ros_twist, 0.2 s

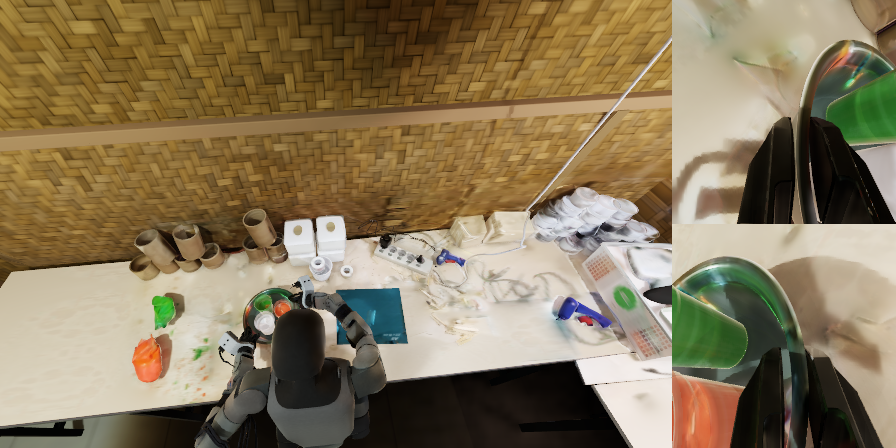R 338 96 48, 38 74 -55, 45 -67 -59, 10. L 224 256 50, 85 17 -50, 48 -65 59, 9. Camera -115 -58 1088, 61 -4 -79, -7 -100 -1

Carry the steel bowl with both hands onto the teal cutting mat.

right_twist: {linear: {x: -0.012, y: -0.029, z: 0.090}, angular: {x: 0.01, y: 0.01, z: -0.07}}
right_gripper: {position: 0.000}
left_twist: {linear: {x: 0.004, y: -0.025, z: 0.094}, angular: {x: 0.00, y: 0.05, z: -0.06}}
left_gripper: {position: 0.000}
